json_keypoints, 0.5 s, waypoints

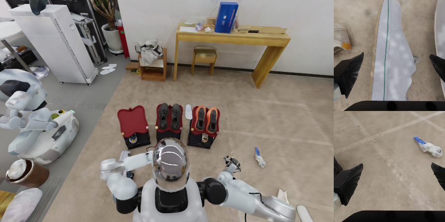R 295 -596 329, 62 -63 -47, -71 -70 0, 93. L 290 -22 151, -16 -48 -86, -99 12 11, 92. Camera -128 24 1557, 64 -4 -77, -7 -100 0
{"right": {"points": [220.8, -521.3, 385.5, 335.4, -556.5, 328.7, 255.0, -636.3, 329.0]}, "left": {"points": [308.9, 35.1, 254.8, 234.4, -15.2, 157.4, 345.3, -28.9, 144.6]}}

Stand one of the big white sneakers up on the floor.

{"right": {"points": [221.2, -520.7, 385.1, 335.7, -556.2, 328.0, 254.9, -636.0, 328.4]}, "left": {"points": [301.9, 21.3, 217.1, 227.0, -28.9, 119.6, 338.9, -42.7, 106.8]}}
